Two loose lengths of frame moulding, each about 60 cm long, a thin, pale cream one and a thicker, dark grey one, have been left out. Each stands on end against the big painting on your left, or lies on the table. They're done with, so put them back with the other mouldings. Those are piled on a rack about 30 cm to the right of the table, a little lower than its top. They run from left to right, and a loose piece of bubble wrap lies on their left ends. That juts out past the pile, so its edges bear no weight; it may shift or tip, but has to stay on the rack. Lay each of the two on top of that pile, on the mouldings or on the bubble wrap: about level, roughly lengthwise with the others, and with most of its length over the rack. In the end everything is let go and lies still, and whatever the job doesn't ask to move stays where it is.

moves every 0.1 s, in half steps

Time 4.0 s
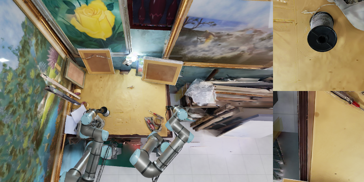C567 R590839349500587548400501498087 L409840344499588548400502495087

L487502509501494502473
L473502515503486505473
L446506533508472508473
L421508547511460513490
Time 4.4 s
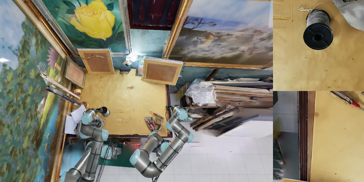C567 R590839349500587548400501498087 L407840345495587549400500490067

L394510562516444517487
L374512576521432522500
L360512582522422525500
L350514586526416528500
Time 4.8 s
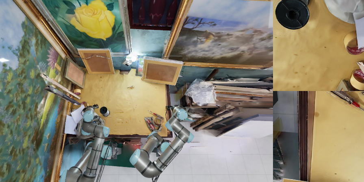C567 R590839349500587548400501498087 L393841354475582552407494464060

L348514587526414528500
L346514587528412528500
L346512587528412528500
L346512585527410530500
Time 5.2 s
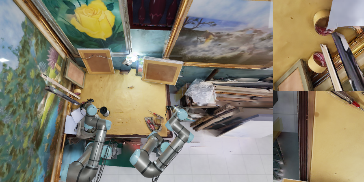C567 R590839349500587548400501498087 L376843363451573547424490436060

L346510587527410530500
L346510587527410530500
L346510587527412530500
L346512585526414528500
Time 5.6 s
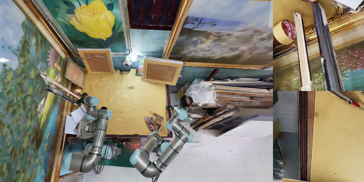C567 R590839349500587548400501498087 L358844373428562531454491411060

L358512580522422527500
L369512572520430524500
L395512561516444519500
L415510547512456516500
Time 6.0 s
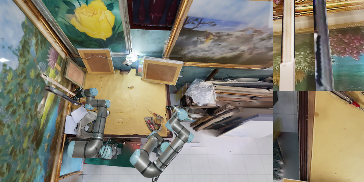C567 R590839349500587548400501498087 L340846384414551509488497401060

L444506532509470511500
L464504519505482505500
L480502511503490503500
L490502506
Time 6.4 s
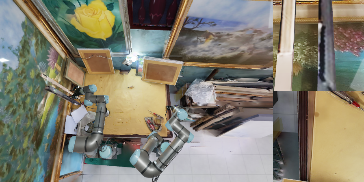C567 R590839349500587548400501498087 L335846386412548502498500400060

L495502503
hold
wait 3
L486508498
L472514497
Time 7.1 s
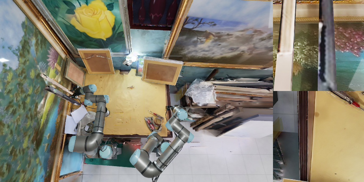C567 R590839349500587548400501498087 L334847387412548501499500400060

L445530496
L421544493
L401556492
L388564492
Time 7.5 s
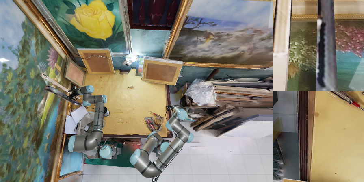C567 R590839349500587548400501498087 L325851386412547501499500400060

L392562494
L402556494
L418546496
L430540498
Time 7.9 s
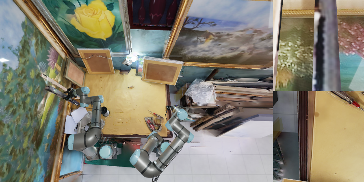C567 R590839349500587548400501498087 L313858386412548501499500400060

L452528500
L469518500
L484510500
L492506500
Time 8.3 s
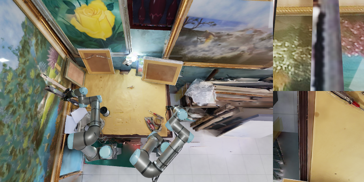C567 R590839349500587548400501498087 L309860385412547501499500400060

hold
hold
hold
hold
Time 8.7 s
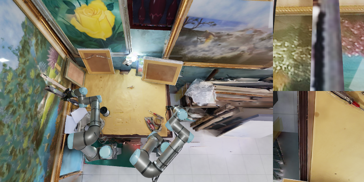C567 R590839349500587548400501498087 L308861385412547501499500400060

R500500500500500500483 L502500501499500502460
R500500500500500500483 L502500501499500502460
R500500500500500500483 L502500501499500502460
hold
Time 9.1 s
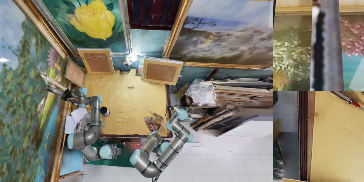C567 R590839349500587548400501498072 L308861385412547501499500400039

L502500501500500500460
L502500501500500500467
L500500500500500500467
L500500500500500500467
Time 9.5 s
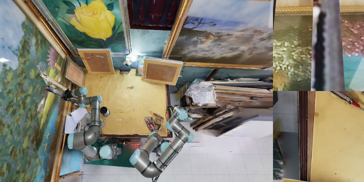C567 R590839349500587548400501498070 L308861385412547501499500400033

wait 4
L506482500
L510464501499500504490
L518430501500500506490
L525396500502500509490
L537370500501500511490
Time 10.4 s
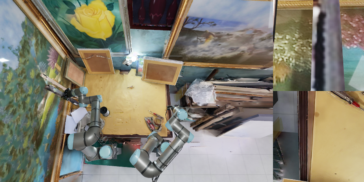C567 R590839349500587548400501498070 L310855386411545501499499400033

L546356500500500508490
L583370508499504496490
L616388515496508482490
L655420525495514465490
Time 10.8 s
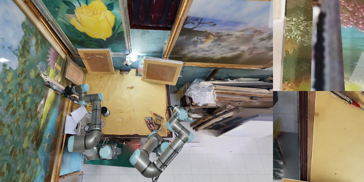C567 R590839349500587548400501498070 L319840387411546502497499400033

L682448531494516453490
L698468533492518444490
L708480534491518440490
R484504506500494500500 L713488533490520437490
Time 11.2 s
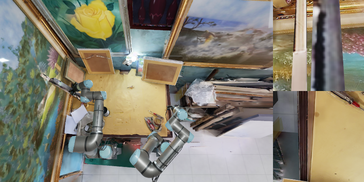C567 R590839349500587548400501498070 L338836391422562506490497400033

R468508512500488500500 L715494531490520437490
R433518525500476500500 L718502530490520439490
R403528538500466500500 L718510528488520439490
R368536551500452500500 L721524527487520441490
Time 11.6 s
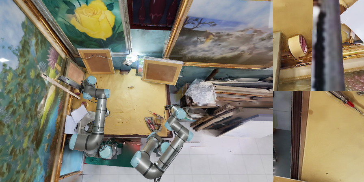C567 R585840351497587548400501492070 L364836395441580509481497402033

R341544560499442502500 L720532522487520442490
R323548566501434502500 L718542520486520444490
R309552569501430502500 L718548515485520448490
R303554571501428502500 L714558512484520450490
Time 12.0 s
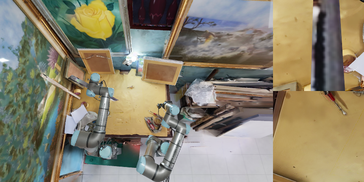C567 R563846359483587546407500464070 L393841399465593508471497404033

R301554570502426501500 L713566510484520452490
R298556572500426500500 L710576505483520454490
R301554570502428501500 L709582503483520456490
R314548566502434501500 L705590500482520458490
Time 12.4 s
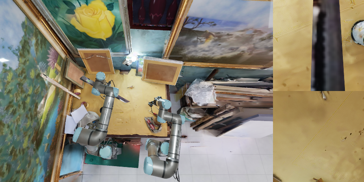C567 R540853368469587539422500438070 L419850400484599503463497407033

R329544559502440501500 L704596497482520460490
R360536549502450501500 L700600496481520462490
R390528539500460500500 L699604494481520462490
R427520526500474500500 L699604494481520462490
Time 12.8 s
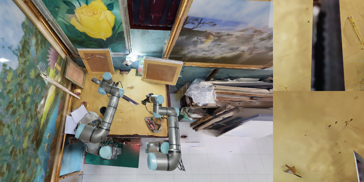C567 R522858374461587531437500422070 L443862399501600496455497411033

R454512517500484500500 L699604494481520462490
R475506510500492500500 L697604493483520464490
R488502505 L697604493483520464490
R493500502 L680596493484518467490
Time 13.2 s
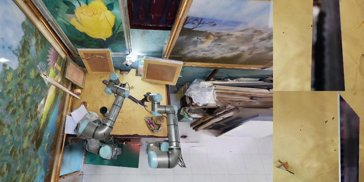C567 R518859376460587529441500419070 L466875399515598488447498415033

L666588493486516469490
L634570495488512476490
L607556496491510481490
L571536497493506488490
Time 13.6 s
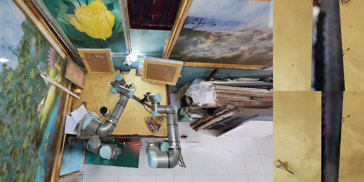C567 R518859376460587529441500419070 L482883398524595482443499418032

L544522497496504493490
L523512498497502495490
L511504499
L506502500
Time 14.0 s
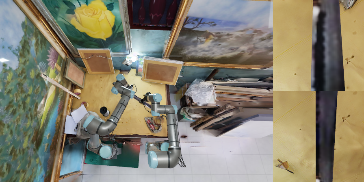C567 R518859376460587529441500419070 L487886398527594480442500419032

hold
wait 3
R495514505
R487528509
R474558518
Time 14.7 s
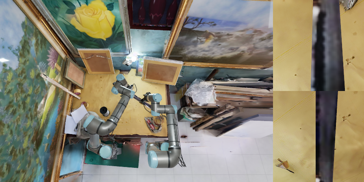C567 R517859376460587529441500419070 L487886398528594480442500419032

R462584525
R452606531
R445620535499498502500
R447614533
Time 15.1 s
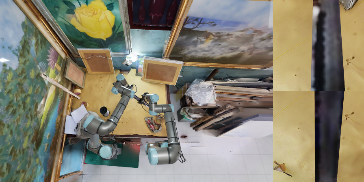C567 R512871380460587529441500419070 L488886398528594480442500419032

R452606531
R460588526
R467574522
R477552515
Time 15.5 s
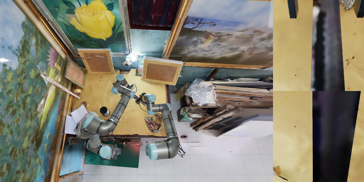C567 R507882384459586529442500419070 L488886398528594480442500419032

R485534508
R493520504
R496512501
R498506499
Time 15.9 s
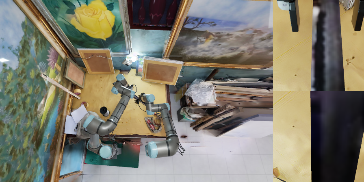C567 R505885385459586529442499419070 L488886398528594480442500419032

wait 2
R502496499
R502496499
R502496499
R502496499
R502496499
R502496499
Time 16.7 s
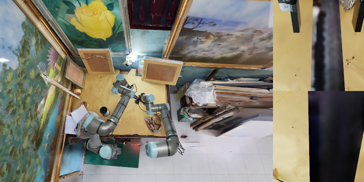C567 R505885384459586529442499419070 L488886398528594480442500419032

R502496501
hold
hold
R500500500500500500460
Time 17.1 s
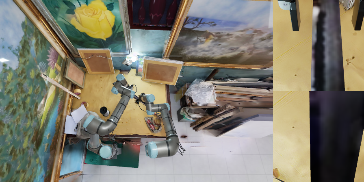C567 R505885384459586529442499419070 L488886398528594480442500419032

R500500500500500500460
R498500499500500500460
hold
R498500499500500500460
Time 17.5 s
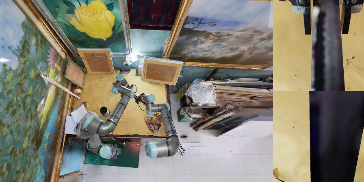C567 R505885384459586529442499419036 L487886398527594480441500419033

R498500499500500500460
R498500499500500500469
R498500499500500500469
R498500499500500500469
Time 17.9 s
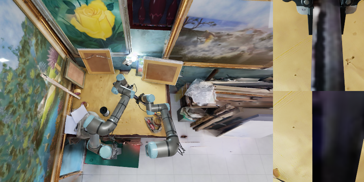C567 R505885384459586529442500419030 L487886398527594480441500419033

hold
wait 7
L500498500500500500538
L500498500500500500538
L500498500500500500538
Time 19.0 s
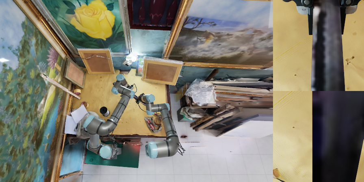C567 R505885384459587529442500419030 L487886398527594480441500419036

L500498500500500500538
L500500500500500500531
L500500500500500500516
hold
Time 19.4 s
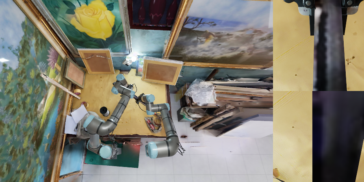C567 R505885384459586529442500419030 L488886398527594480441500419070

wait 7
L495484503
L490468506
R511498499500510500490 L474436514501500502500
R521494498500518500490 L457408520
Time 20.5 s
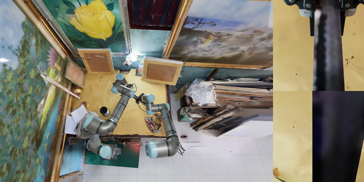C567 R505885384459586529442500419030 L487884399527594480442500419071

R541486493500536500490 L421388522503496511500
R559478487500552500490 L390376524505494518500
R579470482500572500490 L354390520511490530500
R595464480500586500490 L326406515512486539500
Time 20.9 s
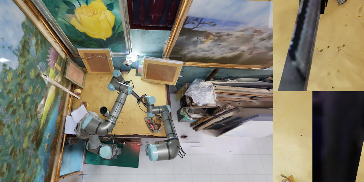C567 R510883384464587535429499429030 L477871402523596482443498418071

R609460480500598500490 L307424510517484546500
R617458480500604500490 L295438507517480550500
R627458483500606500490 L289444505519480553500
R635460485500608500490 L287448505518480555500
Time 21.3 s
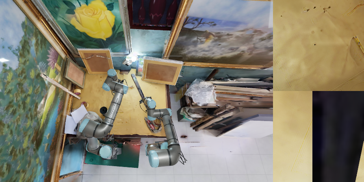C567 R525878381484587547405500468030 L451861403502600491451493413071

R645462492502606499490 L287452505518478557500
R654466496501606498490 L285454504518478557500
R664470505501604498490 L287454505518478557500
R671472511500602500490 L285452504518478557500
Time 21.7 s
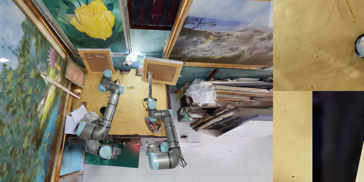C567 R544875381506587549401500512030 L426856404480598498461490409071

R679474519502598501490 L288452503519478559500
R686478525502594501490 L288452503519478559500
R692484533500590500490 L288452503519478559500
R697488539501588498490 L288452503519480559500
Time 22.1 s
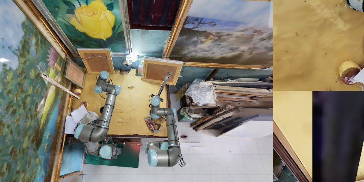C567 R565872384524587543413500549030 L400850404457590502472489405071

R699492546501584498490 L287450505520480557500
R702494550501582498490 L288450503520480557500
R703498553500580500490 L288450503520480557500
R705500555500578500490 L288450503518478557500
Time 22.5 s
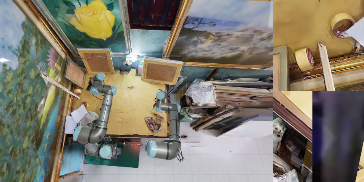C567 R589871390538587532435500576030 L375844405436577504483491402071

R706502558500576500490 L290450503518478555500
R707506560500572500490 L292450502518480555500
R707510562500566500490 L309458502516482548500
R708514565500562500490 L325462502515484543500
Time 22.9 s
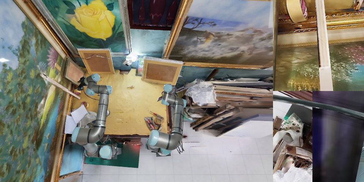C567 R614872398546587520461500592030 L350838405421561504492496400071

R710518567500556500490 L359470501511486536500
R709522569500550500490 L388478501509490527500
R708526573500544500490 L425486500505492518500
R708530575500538500490 L454494502503496511500
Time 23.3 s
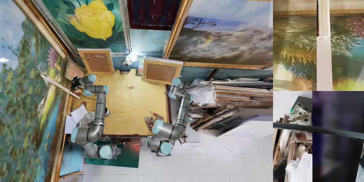C567 R639874406549587509481500598030 L335835406413550502498500400071

R707536577500534500490 L475498501500498506500
R707540577498528499490 L487502501
R707544579498524499490 L494502500
R704546580498520499490 L498504501
